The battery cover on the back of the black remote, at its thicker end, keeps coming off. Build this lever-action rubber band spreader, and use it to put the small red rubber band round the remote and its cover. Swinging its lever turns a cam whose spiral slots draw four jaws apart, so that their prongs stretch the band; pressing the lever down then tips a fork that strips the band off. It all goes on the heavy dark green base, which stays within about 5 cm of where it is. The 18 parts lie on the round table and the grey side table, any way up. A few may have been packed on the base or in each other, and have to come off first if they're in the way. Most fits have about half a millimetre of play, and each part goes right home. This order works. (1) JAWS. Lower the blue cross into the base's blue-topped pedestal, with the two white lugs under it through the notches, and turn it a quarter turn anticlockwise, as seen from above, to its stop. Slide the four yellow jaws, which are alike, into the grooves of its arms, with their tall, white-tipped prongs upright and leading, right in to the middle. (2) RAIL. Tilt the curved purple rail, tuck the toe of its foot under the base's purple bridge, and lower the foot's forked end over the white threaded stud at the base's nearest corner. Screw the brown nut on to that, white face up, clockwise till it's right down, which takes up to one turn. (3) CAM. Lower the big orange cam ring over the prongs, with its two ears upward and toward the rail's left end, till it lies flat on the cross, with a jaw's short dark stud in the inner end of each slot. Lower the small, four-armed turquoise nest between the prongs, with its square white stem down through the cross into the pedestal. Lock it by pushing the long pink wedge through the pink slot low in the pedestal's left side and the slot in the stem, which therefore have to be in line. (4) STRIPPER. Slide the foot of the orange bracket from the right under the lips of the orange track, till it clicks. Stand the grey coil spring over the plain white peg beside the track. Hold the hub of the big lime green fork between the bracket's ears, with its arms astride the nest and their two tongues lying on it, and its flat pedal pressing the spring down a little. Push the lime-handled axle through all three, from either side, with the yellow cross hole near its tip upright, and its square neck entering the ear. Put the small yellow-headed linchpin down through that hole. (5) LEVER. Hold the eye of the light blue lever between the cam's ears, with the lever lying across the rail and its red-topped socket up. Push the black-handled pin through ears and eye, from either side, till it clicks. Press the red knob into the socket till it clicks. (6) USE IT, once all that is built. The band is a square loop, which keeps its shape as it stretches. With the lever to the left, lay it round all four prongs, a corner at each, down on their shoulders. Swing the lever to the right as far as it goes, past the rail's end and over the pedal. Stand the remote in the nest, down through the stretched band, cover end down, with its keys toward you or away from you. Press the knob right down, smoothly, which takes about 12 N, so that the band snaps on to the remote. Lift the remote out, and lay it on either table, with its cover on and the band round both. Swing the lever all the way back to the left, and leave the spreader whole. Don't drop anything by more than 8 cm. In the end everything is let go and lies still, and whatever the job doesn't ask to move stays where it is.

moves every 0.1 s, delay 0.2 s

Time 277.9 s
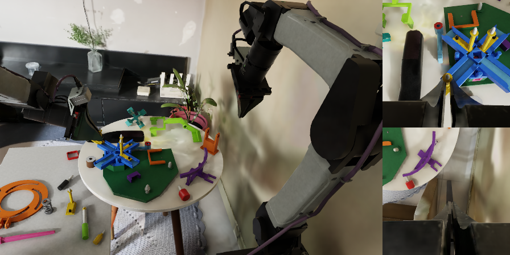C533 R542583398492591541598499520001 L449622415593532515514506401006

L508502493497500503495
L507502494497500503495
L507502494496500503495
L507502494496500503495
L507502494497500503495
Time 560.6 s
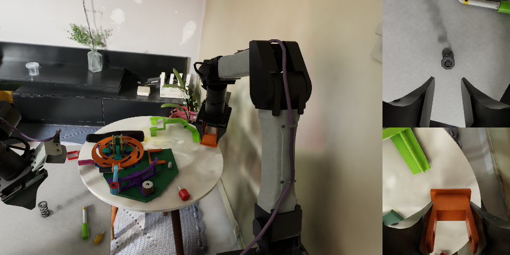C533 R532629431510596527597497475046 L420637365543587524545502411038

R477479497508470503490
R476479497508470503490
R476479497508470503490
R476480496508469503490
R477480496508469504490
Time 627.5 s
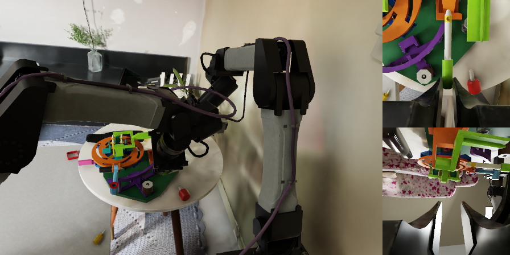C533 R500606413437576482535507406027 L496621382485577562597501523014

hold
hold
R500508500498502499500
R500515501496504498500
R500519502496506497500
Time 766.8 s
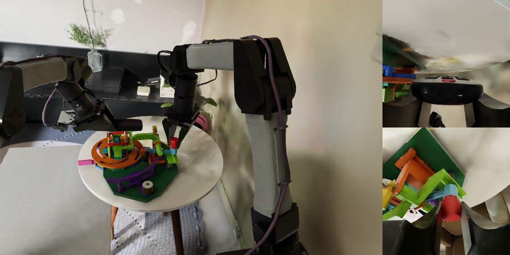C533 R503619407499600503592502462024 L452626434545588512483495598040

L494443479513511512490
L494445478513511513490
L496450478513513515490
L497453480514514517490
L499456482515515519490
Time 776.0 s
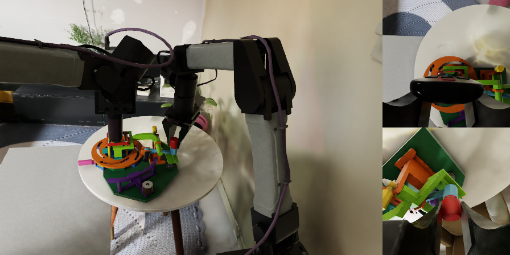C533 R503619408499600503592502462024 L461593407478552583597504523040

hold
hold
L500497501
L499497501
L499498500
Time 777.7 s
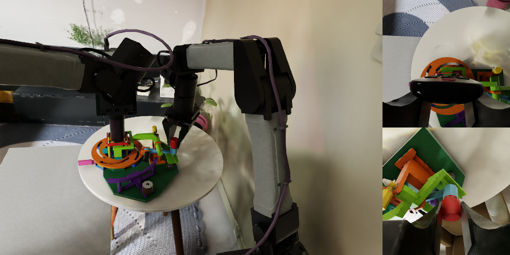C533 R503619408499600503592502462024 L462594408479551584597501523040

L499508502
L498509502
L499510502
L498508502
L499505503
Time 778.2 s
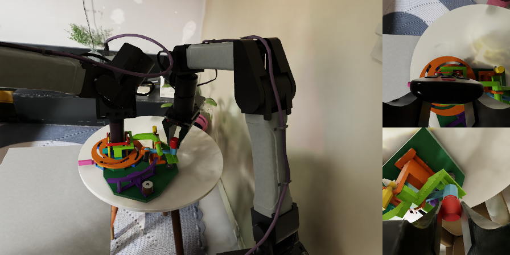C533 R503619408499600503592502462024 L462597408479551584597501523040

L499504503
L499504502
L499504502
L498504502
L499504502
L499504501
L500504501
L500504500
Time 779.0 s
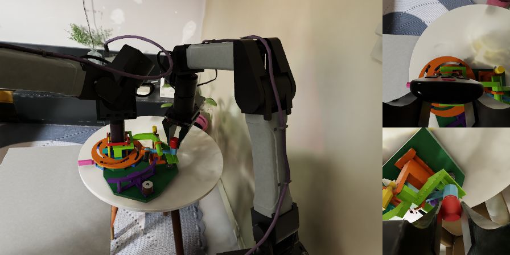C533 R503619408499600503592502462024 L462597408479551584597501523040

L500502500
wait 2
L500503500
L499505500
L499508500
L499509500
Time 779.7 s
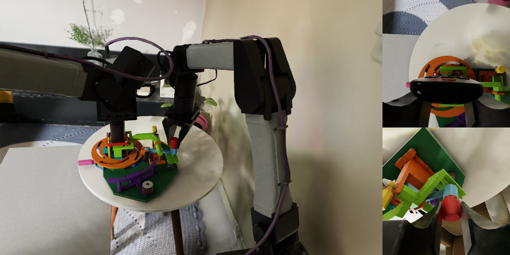C533 R503619408499600503592502462024 L462598408479551584597501523040

L500509500
L500510500
L500510500
L499510500
L500507500
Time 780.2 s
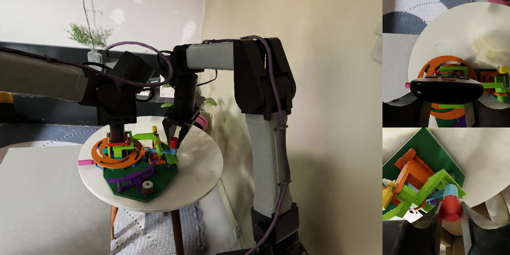C533 R503619408499600503592502462024 L462601408479550584597501524040

L500505500
L500504499
L500503499
L500503499
L500503499
L500503499
L500503499
L500503499
L500503499
L500503499
L500503499
L500503499
R500502500 L500502499
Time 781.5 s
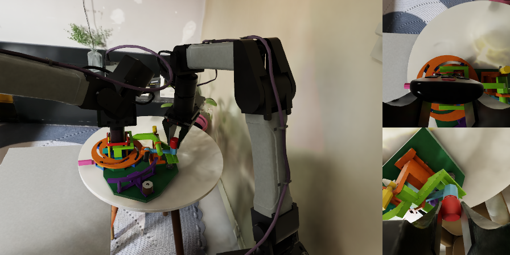C533 R503619407499600503592502462024 L462602408479550584597502524040

R500504500500500502490 L500502499
R501505500 L500502499
R500507500500500503490 L499502499
R500508500500500504490 L499502499
R501510501499500504490 L499502499
R501511501499500504490 L499502499
R501513501499499504490 L499502499
R501515500499499503490 L499502499
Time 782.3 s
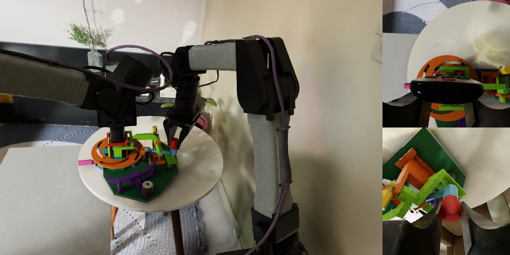C533 R503620407497600504592504461024 L462602408479550584597502524040

R500516500499499503490 L499502499
R501517500499499503490 L499502499
R501516500499499503490 L499502499
R501517500499499503490 L499502499
R501518500498498502490 L499502499
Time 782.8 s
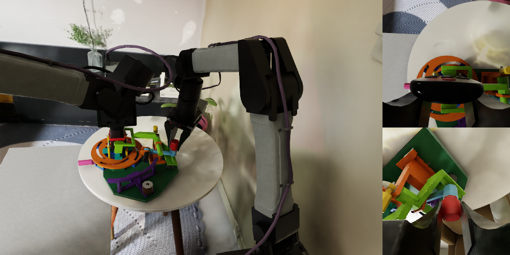C533 R503621407492600504591509461024 L462602408479550584597502524040

R501517500 L499502499
R501516500 L499502499
R501516500 L499502499
R501516500 L499502499
R501516500 L499502499
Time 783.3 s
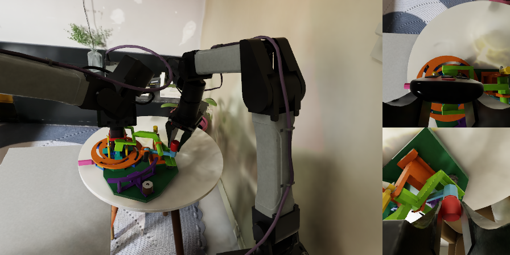C533 R504622407489599504591512461025 L462602408479550584597502524040

R501516500 L499502499
R501516500 L499502499
R501516500 L499502499
R501516500 L499502499
R501516500 L499502499
R501516500 L499502499
R501516500 L499502499
R501516500 L499502499
R501511500499499498490 L499502499
R500507500499499496490 L499502499
R500502500499499494490 L499502499
R501498501499500492490 L499502499
R501495500500500490490 L499502499
R501491500500500490490 L499502499
R501493500500501492490 L499502499
R501496500499502494490 L499502499
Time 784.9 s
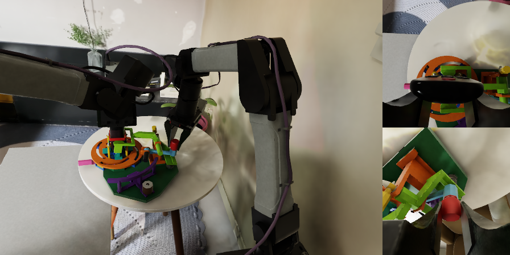C533 R503621408492600504592508462025 L462602408479550584597502524040

R502499500499502496490 L499502499
R502500500499502497490 L499502499
R502500500500501497490 L499502499
R501500501500501497490 L499502499
R501501501500501497490 L499502499
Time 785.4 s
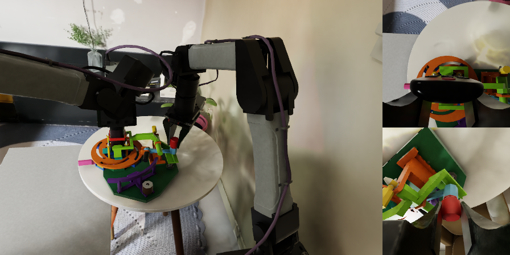C533 R503619408497600504593505463025 L462602408479550584597501524040

L499502499
L499502499
L499502499
L499502499
L499502499
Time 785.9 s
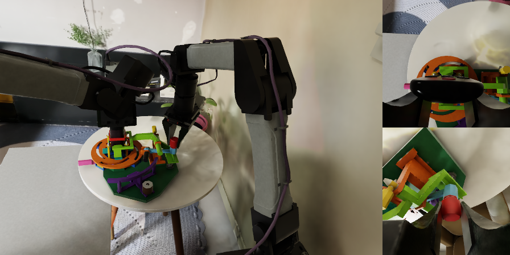C533 R503619408499600504592503462025 L462602408479550584597501524040

L499502499
L500496499
L500491500
L500487500
L500482500
L500477500
L501473499
L502464499502499501490
L502456500503499500490
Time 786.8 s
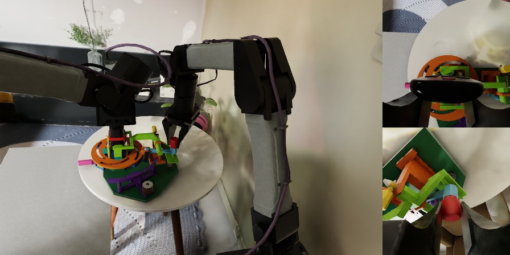C533 R503619408499600504592502462025 L461602408480552583597502523040

L501448500504499500490
L500444500505498499490
L489446495502495495490
L477449491499491490490
L464459486496487486490
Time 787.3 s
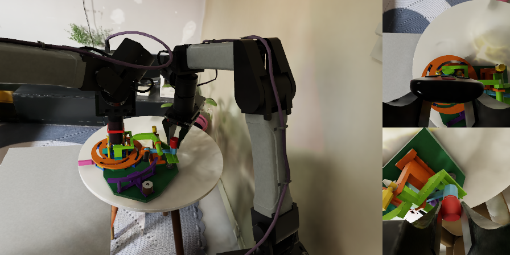C533 R503619408499600504592502462025 L461596408480555581598504522040

L455464482495485483490
L468463485499489486490
L472464484499489485490
L471470483497489484490
L478471486499491486490
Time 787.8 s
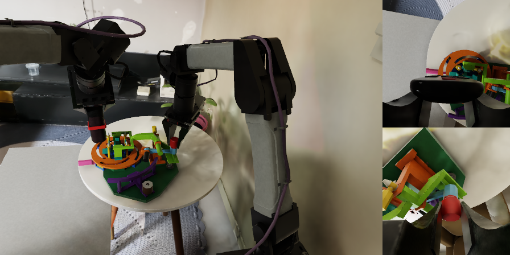C533 R503619408499600504592502462025 L449592405476567570594497534040

L472472486499489485490
L473474484498489484490
L472482481495488482490
L468490480493486482490
L474499478492487482490
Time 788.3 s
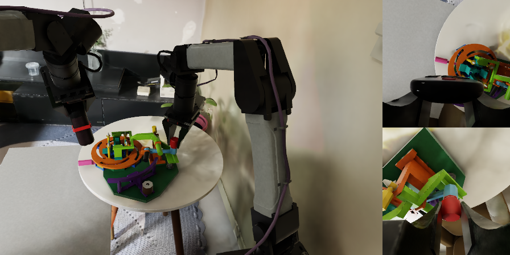C533 R503619408499600504592502462025 L437592400481580557586486549040

L480503478491487482490
L483505480492488482490
L485504482492488481490
L485505482492488481490
L486505483492488482490
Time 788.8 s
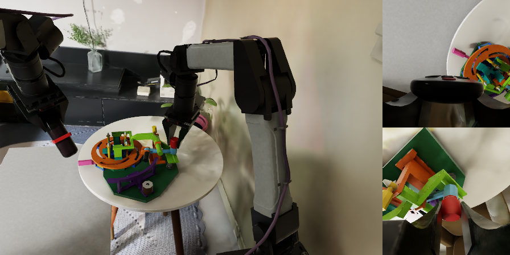C533 R503619408499600504592502462025 L424601393490592537571481568040

L486506484492488482490
L487508484491488482490
L487511485490488482490
L488515484489489482490
L489521485487489482490
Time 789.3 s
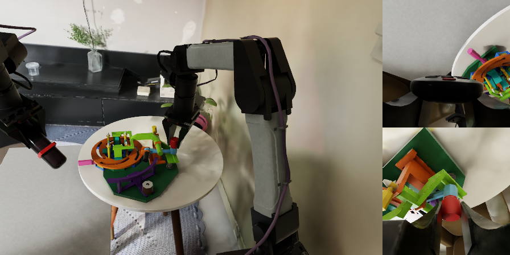C533 R503619408499600504592502462025 L415609387506597522552478583040

L490524485486489482490
L493526488487490482490
L495527489488490482490
L498529492489491483490
L498530496490491483490
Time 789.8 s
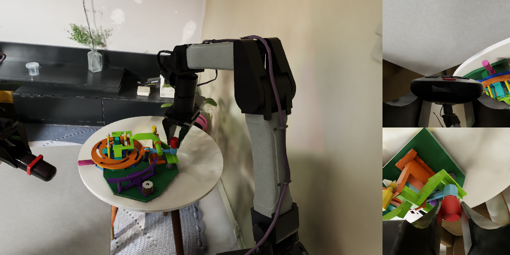C533 R503619408499600504592502462025 L407622380525597505532487594040

L499530499492491485490
L499527501493492487490
L501519502495494490490
L502513504497496493490
L502510504499497495490
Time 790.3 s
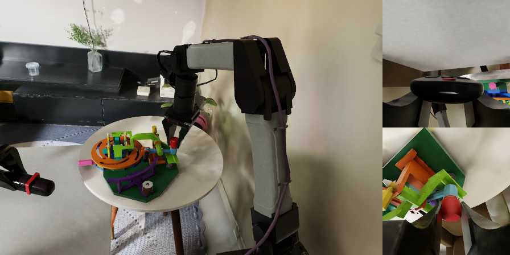C533 R503619408499600504592502462025 L405636376542591495518497598040

L502508503499498496490
L502506502498498497490
L502505502498499498490
L503504502
L503504502
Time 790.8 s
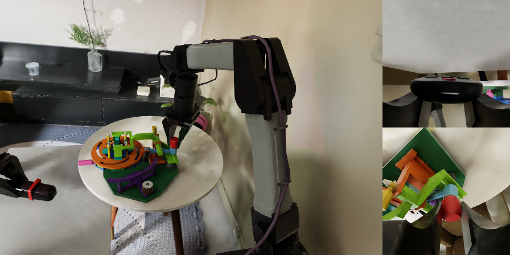C533 R503619408499600504592502462025 L405644377547588494514499599040

L503504501
L503504501
L503502501
L502499501
L502497501
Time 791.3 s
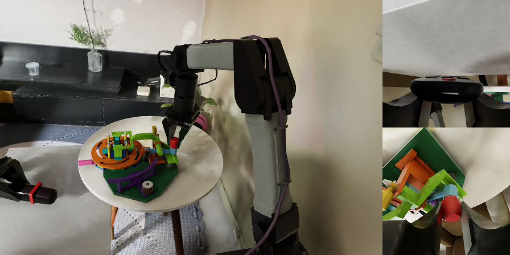C533 R503619408499600504592502462025 L405647377548588495514499599040

L503495501
L503495501
L503495501
L503495501
L502495500
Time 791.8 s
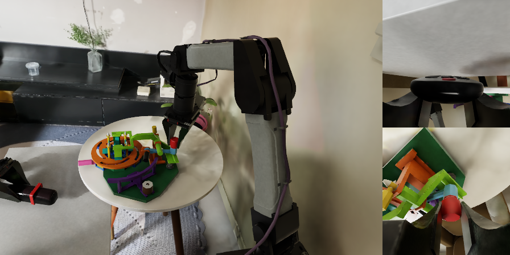C533 R503619408499600504592502462025 L405648377548588495514498599040

L502495500
L501496501
L501497501
hold
hold
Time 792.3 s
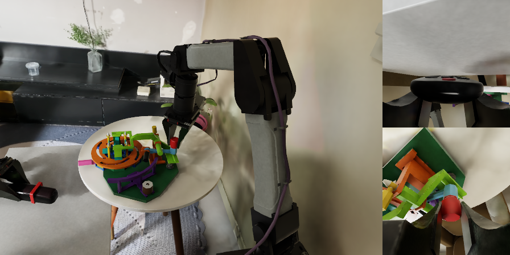C533 R503619408499600504592502462025 L405647377548587494513500599040

hold
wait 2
L500504500
L501507501
L501510501
L501511502
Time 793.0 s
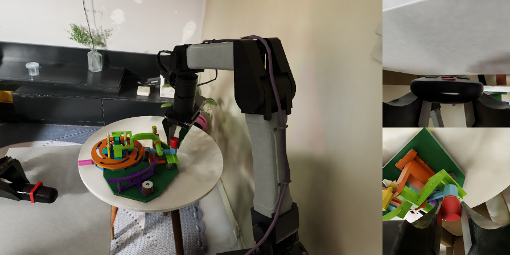C533 R503619408499600504592502462025 L405647377549587493513501599040

L501510503
L500510504503500501490
L500510504504500501490
L500511503504501501490
L501511502503501501490
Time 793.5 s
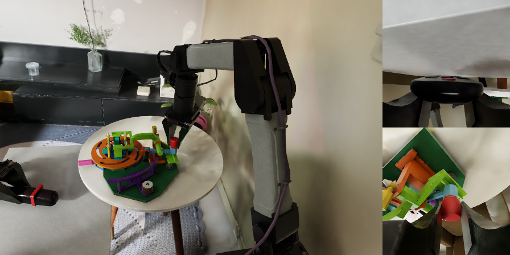C533 R503619408499600504592502462025 L405649377549587492512502599040

L501510501
L501508500
L501506500
L501506500
L501506500
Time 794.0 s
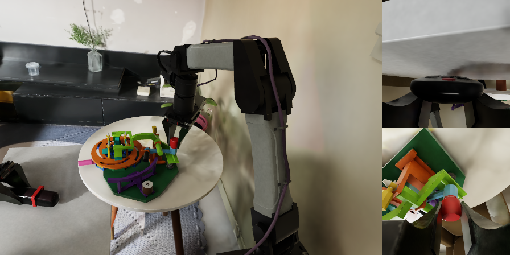C533 R503619408499600504592502462025 L405651377549587493512501599040

L502505499
L502503499
L501502500
L500502500
L499502500
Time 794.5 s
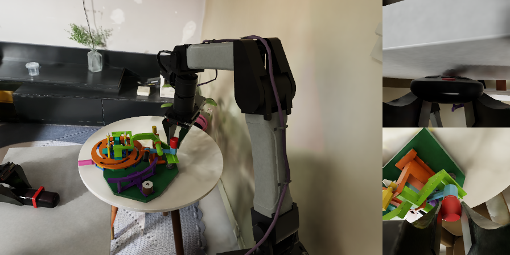C533 R503619408499600504592502462025 L405651377549587494512500599040

L499502500
L499502500
L499502500
L499502500
L498502500
L498501500
L498501500
L498501500500500501521
L498501500500500501521
L498501500500500501519
hold
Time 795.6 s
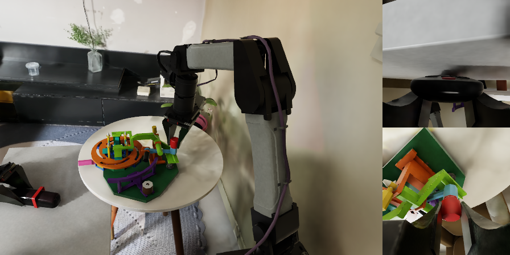C533 R503619408499600504592502462025 L406652377549587494513499599049

L501498498
L501498498
L501498498
L501498498
L501498498
L501498498
L501498498
L501498498
L501498498
L501498499
hold
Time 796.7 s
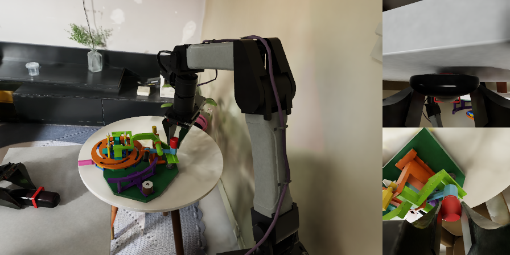C533 R503619408499600504592502462025 L405652377548588494513499599060

hold
hold
hold
R500500488 L497492501
R500500477 L494484500
R499499467 L492476501
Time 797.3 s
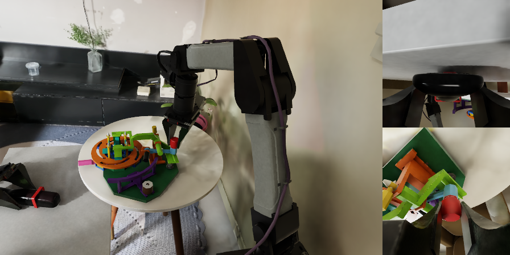C533 R503620408499600504592502462025 L405652377548587493513500599060

R496497459 L489468504
R493496456 L485457508504501502500
R490496455497501501490 L483449509505501503500
R487496453495501502490 L481445506505501503500
R484497448492500502490 L481444502504501503500
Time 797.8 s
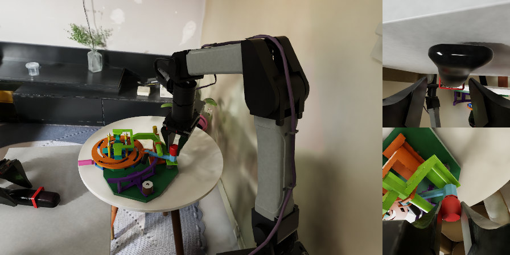C533 R503620400502599510592502462025 L404646376550586491512504599060

R485499453490499503490 L485458499502502502500
R482499457491500503490 L486457498502502503500
R479498458492501504490 L485455497501503503500
R481498462492501504490 L486461498502502503500
R478498462493501505490 L483456498503502504500
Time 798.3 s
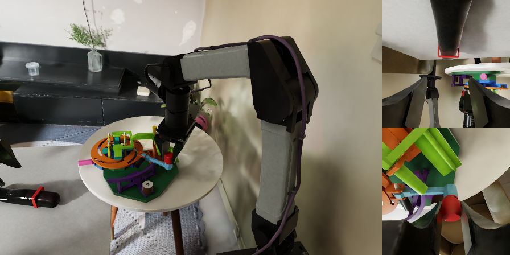C533 R500620390504599511593501463025 L400631378551586492512502599060

R475498464493502505490 L484454495502502504500
R477498468493502505490 L486461496502502504500
R473498467494502506490 L489471496503503505500
R471498469494503506490 L494483494502503504500
R465498468494503506490 L494488496502503504500
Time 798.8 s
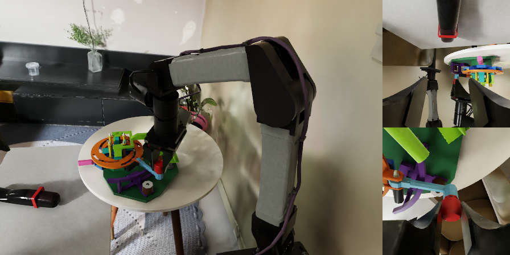C533 R494620381505599510593499464025 L395618379551586493511502599060

R462498468494503505490 L493489498503502505500
R459497472494503505490 L492490500503502505500
R457497474494504505490 L493491500504501505500
R458497478494504505490 L495493501503501504500
R460497481494504505490 L497497500
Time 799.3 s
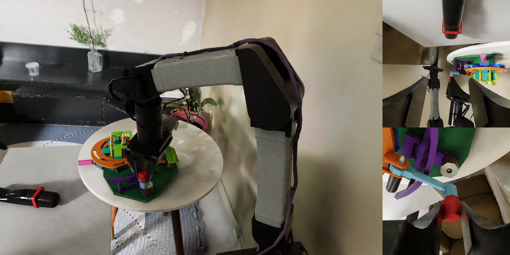C533 R485620372505599510594499465025 L395616377550586492513502599060

R468497486494504506490
R471497489495504506490 L500502501
R473497491495504506490
R475497492496503506490
R475497493496503506490
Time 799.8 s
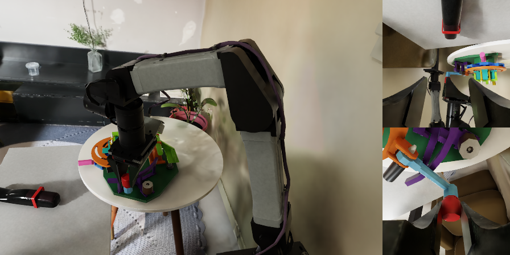C533 R476620368506600508593498464025 L394614377547588493514500599060

R477497494496503505490
R476497494496502505490
R477497495497502505490
R478497496497503505490
R478497496497503505490
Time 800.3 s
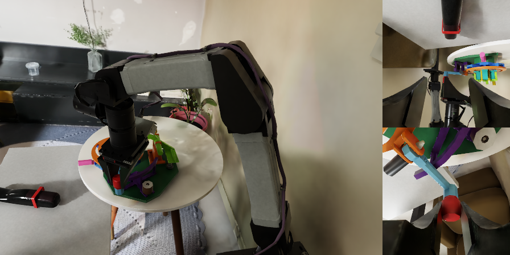C533 R472620367505600507593498464025 L394614377547588493514500599060

R479497497497503505490
R483497498497503505490
R486497498497503505490
R487497497497503504490
R487497497497502504490
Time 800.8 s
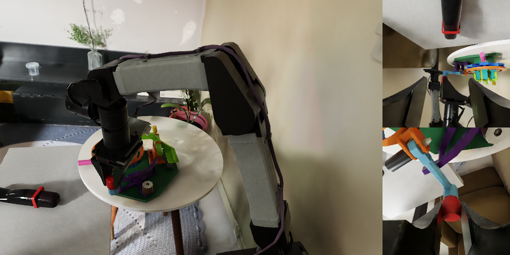C533 R468620366504600507593498464025 L394614377547588493514500599060

R487497497497502504490
R490498498497502504490
R494498498498501503490
R496498498
R497498498
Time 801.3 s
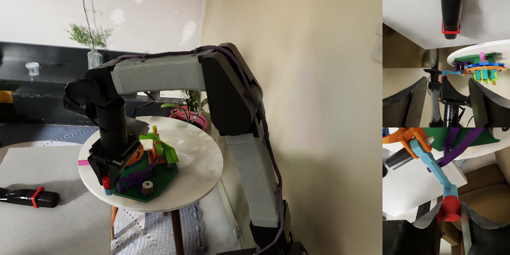C533 R466620366503600506593500462025 L394614377547588493514500599060

R499498498
R500498498
R500498499
hold
hold
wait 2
